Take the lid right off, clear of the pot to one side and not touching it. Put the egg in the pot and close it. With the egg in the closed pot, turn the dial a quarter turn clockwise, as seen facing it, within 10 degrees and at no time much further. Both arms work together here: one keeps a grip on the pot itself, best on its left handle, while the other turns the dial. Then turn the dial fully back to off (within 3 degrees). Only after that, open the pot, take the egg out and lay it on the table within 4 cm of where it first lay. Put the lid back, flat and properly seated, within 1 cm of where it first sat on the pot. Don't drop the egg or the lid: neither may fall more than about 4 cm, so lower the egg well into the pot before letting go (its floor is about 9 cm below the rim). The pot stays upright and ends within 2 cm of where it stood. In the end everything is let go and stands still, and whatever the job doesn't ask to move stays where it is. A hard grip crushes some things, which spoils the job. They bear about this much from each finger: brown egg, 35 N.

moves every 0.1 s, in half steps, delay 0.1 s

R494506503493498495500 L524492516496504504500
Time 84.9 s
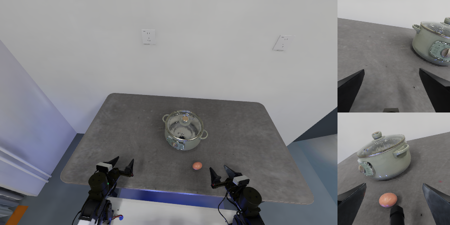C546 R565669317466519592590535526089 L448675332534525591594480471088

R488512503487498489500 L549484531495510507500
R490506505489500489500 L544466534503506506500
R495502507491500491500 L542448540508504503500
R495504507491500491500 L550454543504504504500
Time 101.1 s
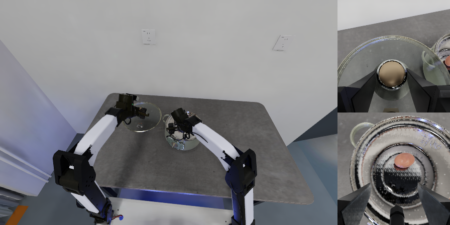C546 R520666372497582557600498509070 L466648393531564570592499461045

R483492445514524499494 L570498495498508502500
R491492467510516501500 L544500496
R491494467512518501491 L542500498500502502500
R488498457514522499494 L552502499500504502500
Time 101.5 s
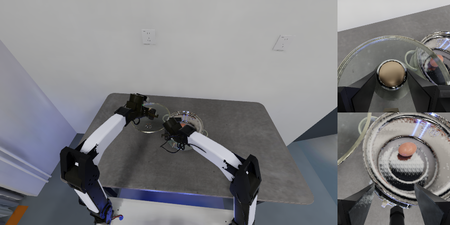C546 R516665362504578562600497498060 L479648391535565568589498455045

R476498442514522497495 L570502497500506502500
R488498463510516499500 L550500497
R497508468510518497494 L546502497500504500500
R492516463512522497491 L550504501502504502500
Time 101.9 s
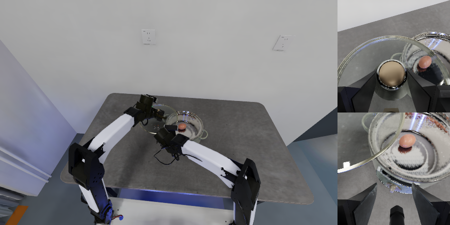C546 R512665353510574567599497488053 L491649390538565565587498451045

R481524448514522497493 L568506499502506502500
R491520467510516497500 L550502497
R501524490510518497490 L546500499502504500500
R504532500512520497494 L553502503502504500500
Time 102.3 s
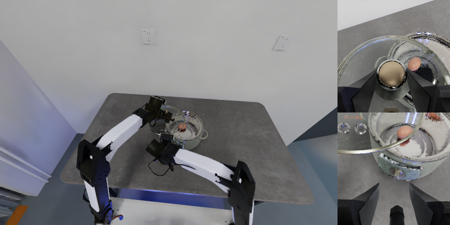C546 R508668345517570570598497479043 L502651389542565563584499446045

R497544494514522495495 L566506501502506502500
R502528498510516495500 L548506497
R507520507512516497495 L546504497500504500500
R507518513514520497500 L553504503502504500500
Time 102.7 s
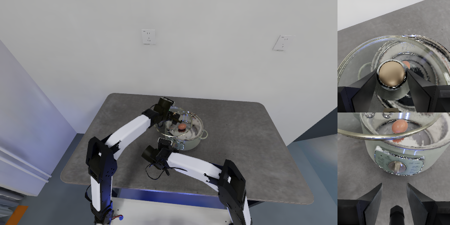C546 R507675344525566571595497469036 L514653388545565561581499442045

R507526513514520495500 L562508502502506502500
R509526513516524494500 L570514495500510502500
R510522515520528494500 L570514495500512500500
R511514509514520495500 L548520497500512500500
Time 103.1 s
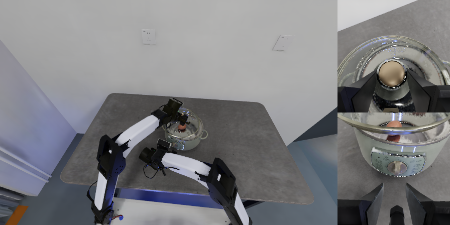C546 R507680346534560572590500457033 L526655387549565558577499437045

R510504503508510495500 L530526499500512502500
R506496503504504496500 L510528503502506502500
R506498503503502494500 L503526506
R508502501501500494500 L499522506
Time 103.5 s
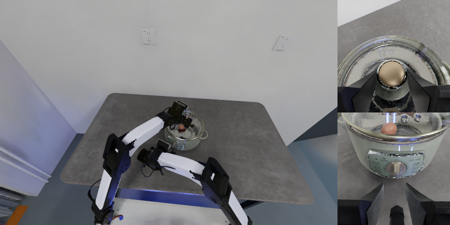C546 R507681347539557572587502451033 L532660386552565555574498432045

R508502501501500494500 L497516506
R504500502 L496514502
L496512500
L494514499
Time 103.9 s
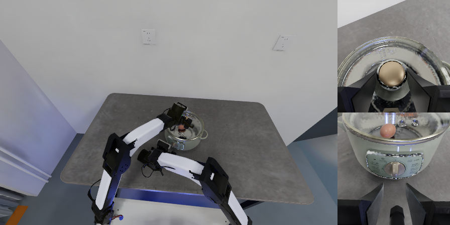C546 R508681347540556573587501451033 L533662387553563556574498432045

L494512499
L494512499499498506527
L494514499499498506527
L493518495495500507518
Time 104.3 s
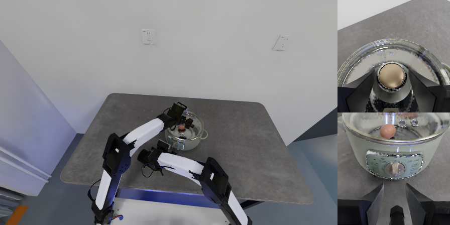C546 R508681347541555573587500451033 L533660388554562557574498432061

L491524493493500507500
L491522495495500507500
L494516497
L496514498
